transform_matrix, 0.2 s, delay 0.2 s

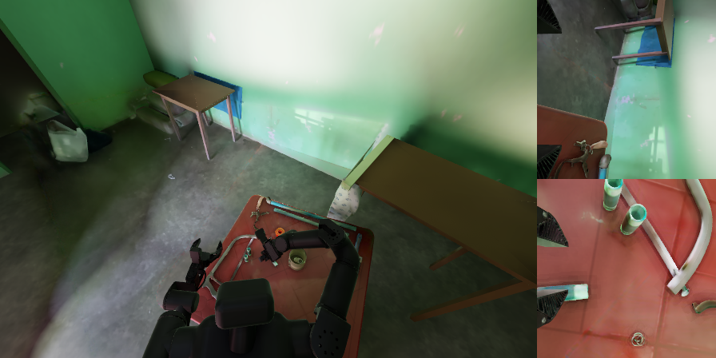R 423 -84 67, 23 13 -96, 51 -86 0, 47. L 478 217 195, 95 -16 -27, -16 -99 1, 108. Camera -46 -55 1262, 66 -4 -75, -4 -100 2
right matrix: 0.829 0.509 0.230 0.423 0.491 -0.861 0.134 -0.084 0.266 0.002 -0.964 0.067; gripper: 0.047
left matrix: 0.265 -0.161 0.951 0.478 -0.038 -0.987 -0.157 0.217 0.963 0.005 -0.268 0.195; gripper: 0.108

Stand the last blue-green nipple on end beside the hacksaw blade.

right matrix: 0.843 0.535 0.057 0.432 0.534 -0.845 0.040 -0.099 0.069 -0.003 -0.998 0.062
